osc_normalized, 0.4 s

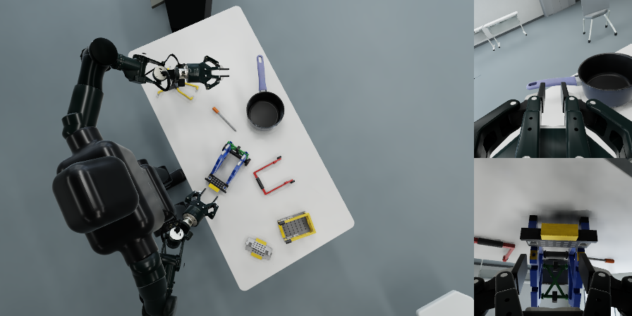R 246 -112 82, 68 36 -64, -49 87 -3, 59. L 536 291 218, 90 -32 -28, -40 -87 -30, 24. Camera 320 -207 1512, 7 13 -99, 88 -47 0

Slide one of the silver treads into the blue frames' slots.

[0.085, -0.237, 0.093, -0.288, -0.228, 0.169, -0.32, 0.000, 0.000, 0.000, 0.000, 0.000, 0.000, 0.46]
